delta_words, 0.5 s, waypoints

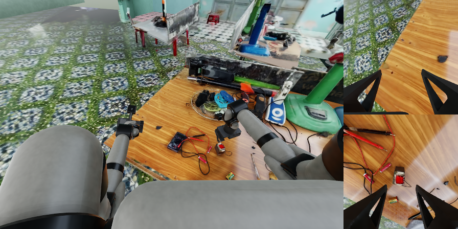R 284 630 426, 0 100 6, 95 -2 32, 64. L -232 618 522, -15 66 74, 98 21 1, 89. Base. Camera 739, 0 72 70, 100 0 0

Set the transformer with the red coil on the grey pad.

R left 5 down 2 tipnear 3 ccw 1 open 1 L down 1 tipaway 0 B500500500
